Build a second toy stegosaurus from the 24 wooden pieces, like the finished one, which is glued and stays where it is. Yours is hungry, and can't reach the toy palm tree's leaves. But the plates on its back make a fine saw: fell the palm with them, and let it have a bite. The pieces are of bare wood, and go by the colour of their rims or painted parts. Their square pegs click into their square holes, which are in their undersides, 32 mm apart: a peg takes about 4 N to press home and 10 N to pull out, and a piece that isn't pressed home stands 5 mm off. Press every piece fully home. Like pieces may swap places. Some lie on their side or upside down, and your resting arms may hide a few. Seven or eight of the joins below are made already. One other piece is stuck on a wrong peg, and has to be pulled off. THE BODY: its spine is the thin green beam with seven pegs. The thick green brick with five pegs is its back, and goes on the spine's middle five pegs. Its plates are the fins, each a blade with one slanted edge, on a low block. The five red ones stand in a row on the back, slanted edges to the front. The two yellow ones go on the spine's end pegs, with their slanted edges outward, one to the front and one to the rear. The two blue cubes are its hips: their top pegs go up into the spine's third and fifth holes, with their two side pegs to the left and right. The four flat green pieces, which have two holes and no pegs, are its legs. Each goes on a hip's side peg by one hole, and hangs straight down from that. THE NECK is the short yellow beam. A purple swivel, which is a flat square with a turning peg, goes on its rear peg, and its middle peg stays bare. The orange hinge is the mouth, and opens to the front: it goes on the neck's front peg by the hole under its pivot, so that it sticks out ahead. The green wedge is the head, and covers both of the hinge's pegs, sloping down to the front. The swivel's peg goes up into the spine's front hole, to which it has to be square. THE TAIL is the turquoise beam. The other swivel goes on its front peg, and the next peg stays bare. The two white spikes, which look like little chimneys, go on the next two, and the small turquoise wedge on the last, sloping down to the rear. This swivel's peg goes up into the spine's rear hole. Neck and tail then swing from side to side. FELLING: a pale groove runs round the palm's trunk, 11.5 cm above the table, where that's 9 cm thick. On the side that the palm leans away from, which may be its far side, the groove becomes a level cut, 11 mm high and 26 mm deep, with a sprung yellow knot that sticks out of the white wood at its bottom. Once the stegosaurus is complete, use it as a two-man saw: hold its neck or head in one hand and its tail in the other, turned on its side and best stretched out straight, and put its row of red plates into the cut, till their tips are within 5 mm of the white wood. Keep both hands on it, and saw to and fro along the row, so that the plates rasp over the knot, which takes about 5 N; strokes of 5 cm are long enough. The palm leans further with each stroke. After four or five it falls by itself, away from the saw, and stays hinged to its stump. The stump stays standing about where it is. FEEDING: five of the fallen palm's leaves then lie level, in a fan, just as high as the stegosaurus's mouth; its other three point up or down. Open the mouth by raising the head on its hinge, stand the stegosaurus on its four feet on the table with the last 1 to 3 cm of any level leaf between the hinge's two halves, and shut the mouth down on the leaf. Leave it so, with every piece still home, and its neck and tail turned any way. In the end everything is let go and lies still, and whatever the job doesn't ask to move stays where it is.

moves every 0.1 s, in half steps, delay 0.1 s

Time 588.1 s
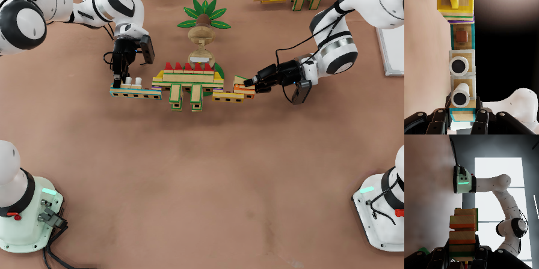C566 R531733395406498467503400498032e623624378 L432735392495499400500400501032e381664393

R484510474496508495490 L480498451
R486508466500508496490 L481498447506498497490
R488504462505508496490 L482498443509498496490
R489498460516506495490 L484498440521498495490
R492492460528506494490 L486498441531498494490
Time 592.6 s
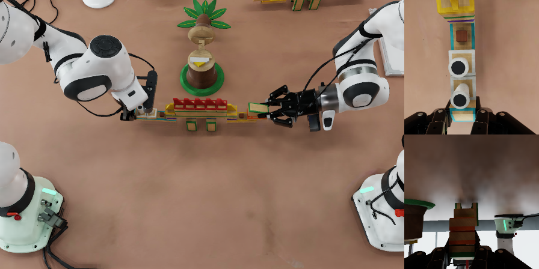C566 R542740377405532498503500400032e621603354 L443751380498600501492501400032e384596336

R496520512497508496490 L492512498497490496490
R497520510497508496490 L492512498497490496490
R497520510498508495490 L492512498497490496490
R497520510498508495490 L492514498497490496490
R497520510498508495490 L492512498497490496490
R497520510498508495490 L492512498497490496490
R497520510498508495490 L492512498497490496490
R497520510498508495490 L492512498497490496490
R497520510498508495490 L492512498497490496490
R497522510499508497490 L492514498499490497490
R497526510499506497490 L492516498499490497490
R497532510498508499490 L492516498498490499490
R499534511496508498490 L493518496496488498490
R498536512496508500490 L493518496496488500490
R499536515496508500490 L493518496496488500490
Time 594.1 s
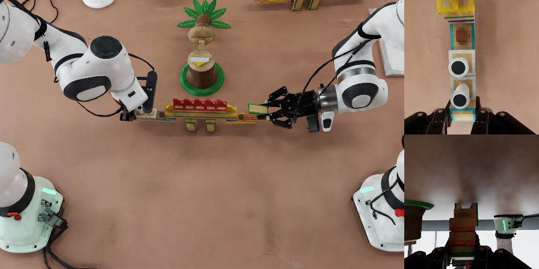C566 R541741377405532497503501400032e621604356 L442751380497600501492501400032e384596336

R501532516498508499490 L495516497497488501490
R503528515498508499490 L496514498498490499490
R503524515499508497490 L498512499498490499490
R503522515497508496490 L496512498496490498490
R503520515497508496490 L496512498496488498490
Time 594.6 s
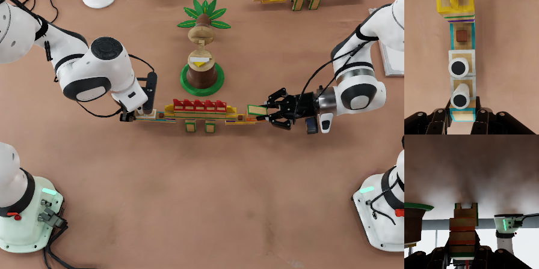C566 R541743377405530498503500400032e621606358 L442752380497600501493501400032e384596337

R503520515497508496490 L496512498496490498490
R502520513497508496490 L498510499496490498490
R502520513497506496490 L498510499496492498490
R502518510499506497490 L498510499496492498490
R503518508 L498510499496492498490
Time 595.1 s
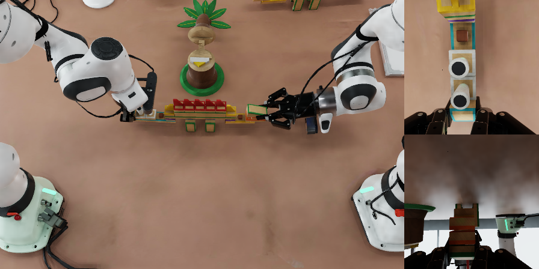C566 R541743378405530499501499400032e620607359 L442752380497600501494501400032e384597338

R503516508 L498510499496492498490
R502514505 L498508499496492498490
R502512505 L498508499498494499490
R502510505 L498506499498494499490
R502510505 L498506499498494499490
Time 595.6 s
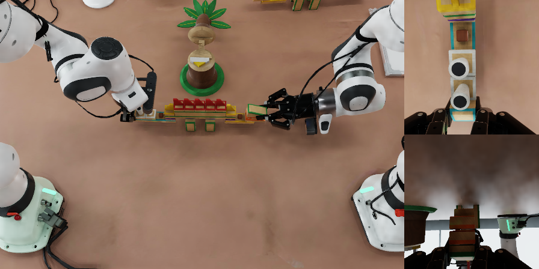C566 R541744378405530500500499400032e620607359 L442753380497600501495500400032e384597338

R502510505 L498506499498494499490
R502508505 L498506499498494499490
R502508505 L498506499498494499490
R502508505 L498506499498494499490
R502508505 L498506499498494499490
R502508505 L498506499498494499490
R502508505 L498506499498494499490
R502508505 L498506499498494499490
R502508505 L498506499
R500506504500500491490 L498506499
R500504504500500487490 L498506499
R500502504500500475490 L498506499
R498496504500500466490 L498506499
R496488503499500459490 L499506497
R496482500499500454490 L499506497
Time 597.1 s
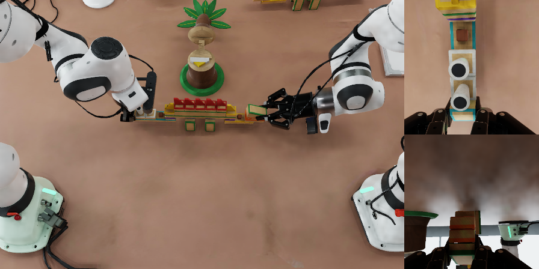C566 R541746379407538500500500400032e619606356 L442753380497600501495500400032e384597338

R495478497499500454490 L499506497
R493478496501502455490 L501506498
R493478496502502458490 L502506496
R493478496502500458490 L504504497
R493478496503500465490 L506502497
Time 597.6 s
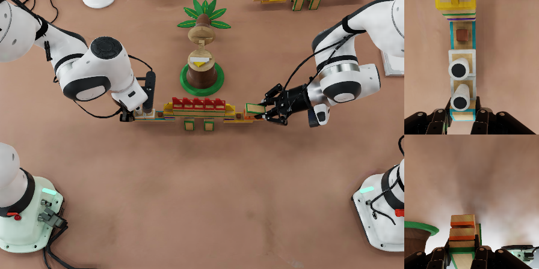C566 R541745379422563500499500400032e617599342 L441753380496600500497500400032e384597339

R491478495502500471490 L505502498
R494480494500498482490 L507500499
R494484494501498489490 L507500499
R496484495500496496490 L509498500
R496484495 L509498500
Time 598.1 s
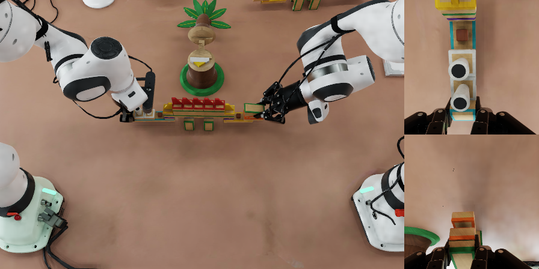C566 R540745379429571502498501400032e616597336 L440754380496600499498499400032e384597339

R496484495 L509498500
R494484494 L509498500
R494486494 L509498500
R494488494 L509498500
R496490495 L509498500
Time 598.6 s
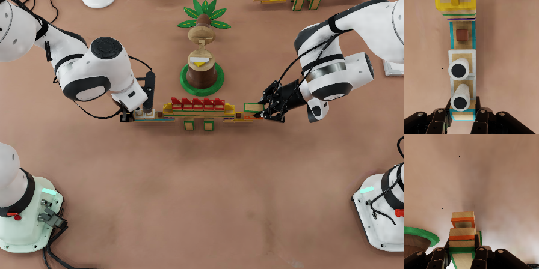C566 R540744379431573501499501400032e617597336 L440754380496600499498499400032e384597339

R497492494 L509498500
R497494494 L509498500
R497494494 L509498500
R497494494 L506498501
R496494495 L506498501
R496496495 L504498500
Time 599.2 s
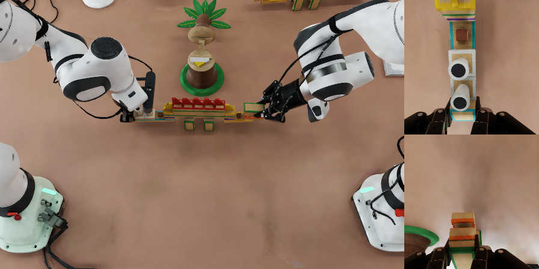C566 R540743379431573501499501400032e617596335 L441754380497600500498499400032e384597339

R494496499 L504498500
R494496499
R493496501
R493496501
R493496501
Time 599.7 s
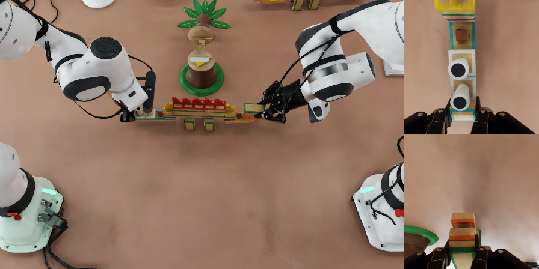C566 R540743378431572501500500400032e617596334 L441753380497600500498500400032e384597339

R493498501
R493498501
R493498501
R493498501
R493498501
R493496501501500494490
R493496501501500489490
R493494501500500478490
R492492503502502467490
R491492504503502461490
R489492503506502458490
R489492503507504461490
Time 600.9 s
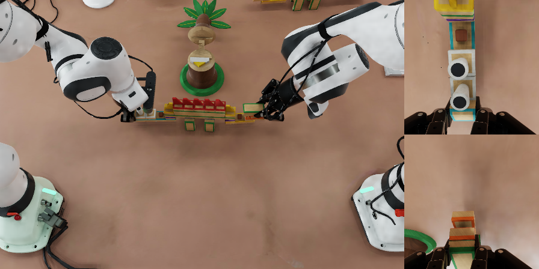C566 R540742378444583499501500400032e617595331 L441753380497600500497500400032e384597339

R491494504507504465490
R490496506505504473490
R492498507503504481490
R492498507503504490490
R494498508505502496490
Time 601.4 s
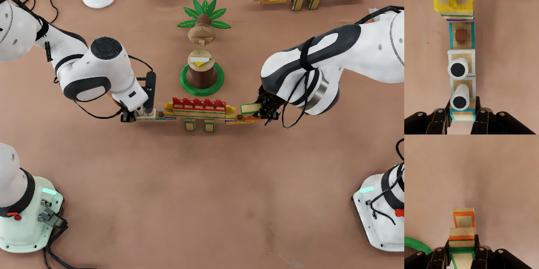C566 R540741378459591500501501400032e615595328 L442753380497600500497500400032e384597339

R494500508
R494500508
R494500508
R494500508
R494500508
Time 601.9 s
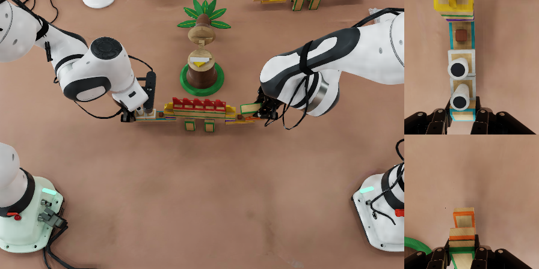C566 R540741378460592502501502400032e615595328 L442753380497600500497500400032e384597339

R494500508
R494500508
R494500508
R494500508
R494500508
R494500508
R494500508499502502514 L500500500500500500515
R494500508499502502514 L500500500500500500515
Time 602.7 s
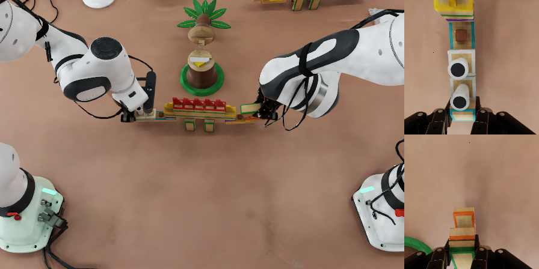C566 R539741378461592502501503400032e615595328 L442753380497600500497500400032e384597339

R494500506499502502514 L500500500500500500515
R495502504500502500510 L497500501500500500510
R509512500 L487504502
R520518497 L481506501
R520518497 L481506501
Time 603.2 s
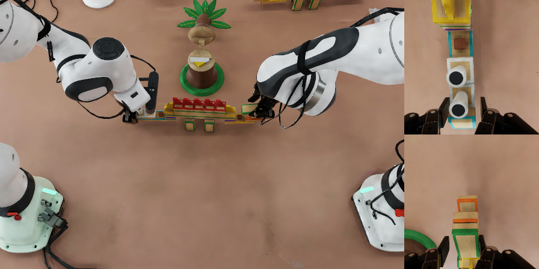C566 R536738379459591503500504400046e615595328 L444753380498600500496500400046e384597339

R518516496 L481506501
R513512498 L484506501
R507506499 L489504499
R504502502 L495502497
R505492503 L498488499
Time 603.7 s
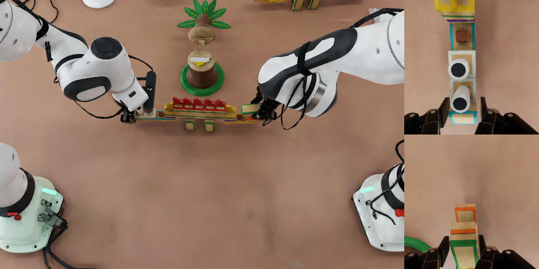C566 R539741378460592503499502400046e615595328 L442753380497600500498500400046e384597339

R506482501 L500474500
R516462499 L502446501
R525442500 L501420503
R531420496 L523404512507504504500
R536404492 L546396520511506506500
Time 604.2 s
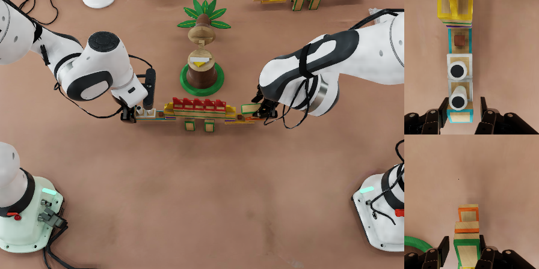C566 R539739379462592503500503400046e616595326 L443750379500600495499495400046e384596335

R532408490 L571408519510506503500
R529420488 L591424516506506501500
R524436488 L599440509
R521456491 L577458504
R518470491 L580464502502502501513
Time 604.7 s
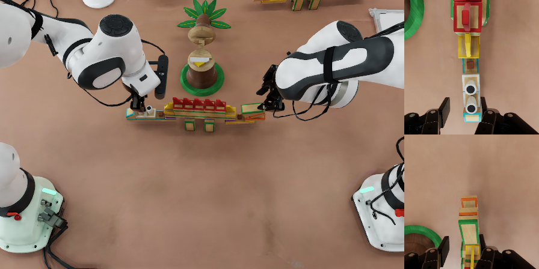C566 R542727379460592503500504400046e624592315 L454736382499600500496500400046e385594326

R516480495 L588470501500502500513
R514484494 L599468500500502500513
R512484495 L585476502
R512484495 L588476501
R509482496 L591474498
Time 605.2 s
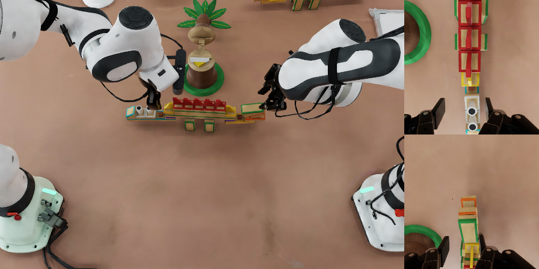C566 R543726379460592503500503400046e626592312 L468730382500600500496500400059e386595329

R509486496 L601470497501504503500
R505490496 L585474497
R502496496 L588474497
L582476498
R497504501 L581476497502502501500
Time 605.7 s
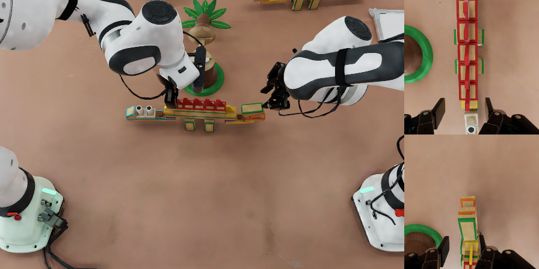C566 R544724378460592503500503400046e628592308 L481725380500600499494499400059e389597335

R496504503 L576476497
R496504503 L566480499
R496504503 L548486503
R496504503 L541488504
R496504503 L536490505
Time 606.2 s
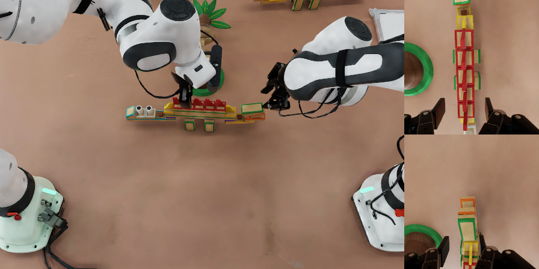C566 R544724378460592503500503400046e628592308 L490722378501600498493498400059e391599339

R496504503 L536488505
R496504503 L537488503
R496504503 L537488503
R496504503 L537488503
R496504503 L536490505
